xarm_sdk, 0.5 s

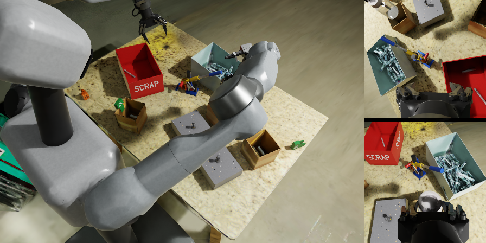R 668 -32 242, 17 48 -86, 94 -34 0, 61. L 622 362 294, 21 -20 -96, -81 51 -28, 88. Camera -48 -480 1045, 43 44 -79, 71 -70 0
right.set_servo_cartesian([668.4, -31.7, 242.2, -179.8, -30.7, 70.1])
right.set_gripper_position(584)
left.set_servo_cartesian([621.7, 362.4, 293.5, -163.5, -3.5, -123.2])
left.set_gripper_position(841)

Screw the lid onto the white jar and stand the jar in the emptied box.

right.set_servo_cartesian([668.5, -32.3, 210.7, -179.5, -30.3, 70.3])
right.set_gripper_position(206)
left.set_servo_cartesian([621.5, 362.3, 293.3, -163.5, -3.5, -123.2])
left.set_gripper_position(850)
